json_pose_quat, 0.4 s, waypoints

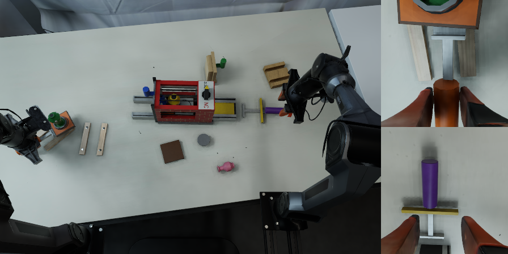R 301 -355 97, 3 14 -99, -99 16 0, 35. L 302 426 49, 15 9 -98, -86 -49 -17, 23. Camera 6 -2 869, 32 -7 -94, -14 -99 2
{"right": {"position": [0.301, -0.355, 0.097], "rotation": [0.055, -0.648, 0.758, 0.044], "gripper": 0.035}, "left": {"position": [0.302, 0.426, 0.049], "rotation": [0.077, -0.861, 0.501, -0.043], "gripper": 0.023}}

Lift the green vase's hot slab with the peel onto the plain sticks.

{"right": {"position": [0.301, -0.354, 0.097], "rotation": [0.051, -0.647, 0.759, 0.044]}, "left": {"position": [0.289, 0.455, 0.044], "rotation": [0.089, -0.885, 0.456, -0.043], "gripper": 0.011}}
